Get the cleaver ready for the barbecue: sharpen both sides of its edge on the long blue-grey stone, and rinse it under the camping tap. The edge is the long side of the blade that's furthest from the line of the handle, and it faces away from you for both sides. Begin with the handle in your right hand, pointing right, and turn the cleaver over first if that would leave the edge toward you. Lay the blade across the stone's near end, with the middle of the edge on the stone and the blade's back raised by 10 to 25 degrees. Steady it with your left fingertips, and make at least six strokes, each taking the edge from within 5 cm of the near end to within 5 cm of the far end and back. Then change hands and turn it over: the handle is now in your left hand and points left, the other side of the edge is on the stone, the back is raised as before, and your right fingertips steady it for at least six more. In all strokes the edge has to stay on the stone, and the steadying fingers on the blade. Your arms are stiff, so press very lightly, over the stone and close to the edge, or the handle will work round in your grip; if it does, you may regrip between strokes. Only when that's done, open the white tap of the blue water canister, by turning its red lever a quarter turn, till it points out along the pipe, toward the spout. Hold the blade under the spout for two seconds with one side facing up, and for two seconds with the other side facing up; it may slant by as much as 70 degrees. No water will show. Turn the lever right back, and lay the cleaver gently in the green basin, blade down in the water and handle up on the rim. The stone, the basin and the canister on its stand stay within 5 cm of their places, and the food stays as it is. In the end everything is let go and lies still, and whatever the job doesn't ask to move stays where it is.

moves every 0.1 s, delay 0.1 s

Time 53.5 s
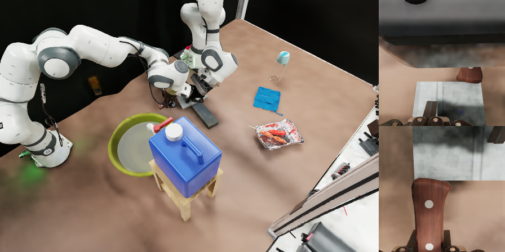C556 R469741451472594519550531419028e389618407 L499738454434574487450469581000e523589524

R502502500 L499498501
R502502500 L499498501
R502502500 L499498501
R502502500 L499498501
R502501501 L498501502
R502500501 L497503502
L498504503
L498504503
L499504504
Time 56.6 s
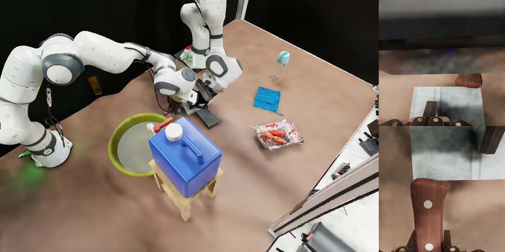C556 R477741440471594521548533419028e393621402 L505739442434574485449472582000e523593517

R519501470499497498490 L519504478504500500500
R519501469499497498490 L519504478504500501500
R518501469498497499490 L520504478504501501500
R518501469498497499490 L520504478504501501500
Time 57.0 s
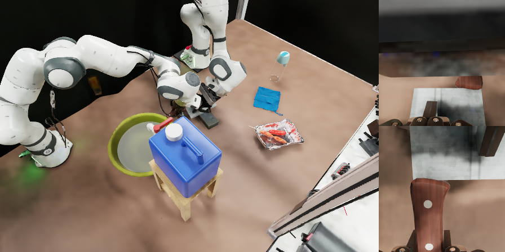C556 R481741434471593521548533419028e396623400 L509739436434574485449472581000e524595513

R519501469498497499490 L521504478504501500500
R518502470498497499490 L521505479504500500500
R517502471498497499490 L520505480504500500500
R514502475498497499490 L517504485504500500500
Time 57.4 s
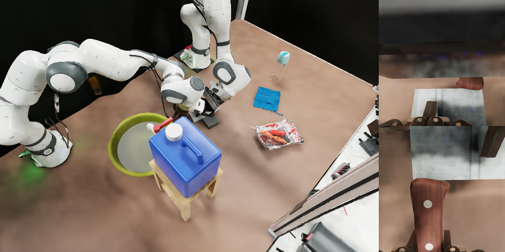C556 R486741427471593521548533419028e398625398 L513739429434574485449472582000e525598509

R512501479498497499490 L515504488504500500500
R508501485498497498490 L512504494504501500500
R505501490498497498490 L509503499505501501500
R501500494498497498490 L506503504505501501500
